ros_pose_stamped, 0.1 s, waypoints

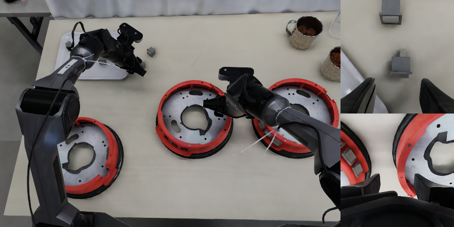R 325 -104 106, 24 -3 -97, 4 100 -2, 55. L 504 202 49, 30 -23 -93, -62 -78 -1, 45. Camera 0 1 853, 38 8 -92, 6 -100 -7
right_pose: {position: {x: 0.3253, y: -0.1040, z: 0.1055}, orientation: {x: 0.020, y: 0.992, z: -0.014, w: 0.120}}
right_gripper: {position: 0.0554}
left_pose: {position: {x: 0.5044, y: 0.2017, z: 0.0492}, orientation: {x: 0.926, y: -0.325, z: 0.184, w: 0.058}}
left_gripper: {position: 0.0449}

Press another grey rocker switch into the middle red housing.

right_pose: {position: {x: 0.3266, y: -0.1043, z: 0.0756}, orientation: {x: 0.022, y: 0.993, z: -0.013, w: 0.118}}
right_gripper: {position: 0.0559}
left_pose: {position: {x: 0.5066, y: 0.1986, z: 0.0276}, orientation: {x: 0.929, y: -0.326, z: 0.165, w: 0.057}}
left_gripper: {position: 0.0388}
